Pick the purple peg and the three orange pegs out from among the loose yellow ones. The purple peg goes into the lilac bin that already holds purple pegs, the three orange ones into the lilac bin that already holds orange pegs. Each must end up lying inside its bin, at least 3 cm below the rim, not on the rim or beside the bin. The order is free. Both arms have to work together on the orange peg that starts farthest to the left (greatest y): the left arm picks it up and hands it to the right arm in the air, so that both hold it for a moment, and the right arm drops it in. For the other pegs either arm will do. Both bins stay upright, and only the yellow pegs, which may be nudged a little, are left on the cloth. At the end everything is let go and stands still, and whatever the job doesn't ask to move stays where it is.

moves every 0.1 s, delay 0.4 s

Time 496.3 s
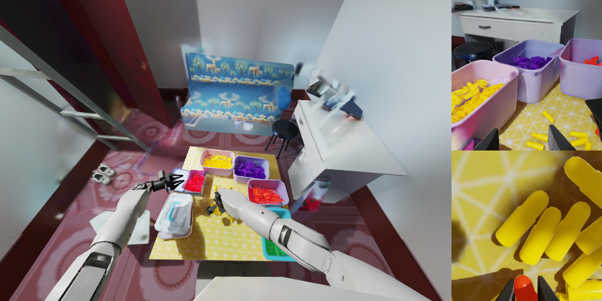C551 R496743328499600499451501587016e568643261 L441688354592509537537501407034e409637238 E500551

R546456515502509500500
R565474517501510499500
R577493517500511498500
R581504513499512498500
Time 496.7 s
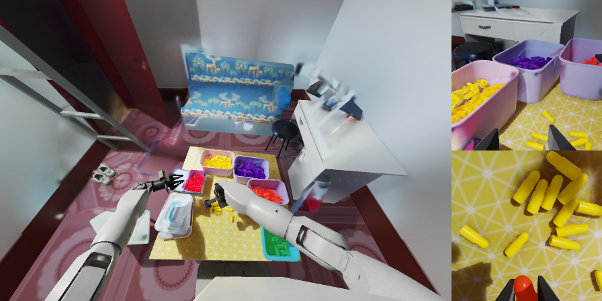C551 R499717328499600498459502591016e582642262 L441688354592509537537501407034e409637238 E500551

R576507511499512499500
R573505511500511499500
R573503513500510499500e540488490
R573503514500510499500e538487491
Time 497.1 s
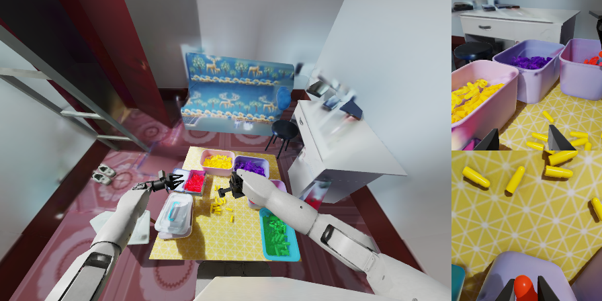C551 R521705336499600500472500596016e599638262 L441688354592509537537501407034e409637238 E500551

R574511514500509498500
R572518515500509499500
R554540507499507499500
R536557500499506499500
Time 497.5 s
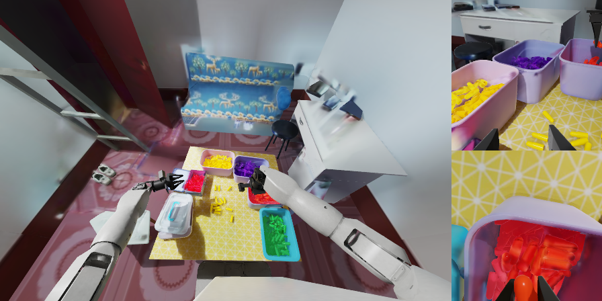C551 R548706341498600499487501599015e614635257 L441688354592509537537501407034e409637238 E500551

R512556495498503500500
R496546493
R493526498
R496512501
